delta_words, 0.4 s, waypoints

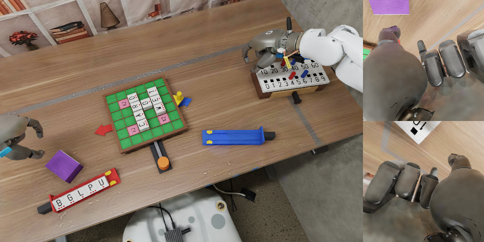R 235 670 537, 0 100 0, 27 0 -96, 29, tips -63 -144 230, -59 -182 231, -30 -138 133, -6 -138 135, 8 -150 123. L -387 633 237, 0 100 0, -33 0 94, 40, tips -67 140 221, -67 191 222, -35 150 122, -17 156 123, 5 158 114. Camera 783, 0 90 44, 100 0 0

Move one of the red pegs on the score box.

R right 129 down 4 away 46 cw 5 close 1t500500500i500500500 L right 0 tipaway 0 open 2t500501500i500499500l500500500
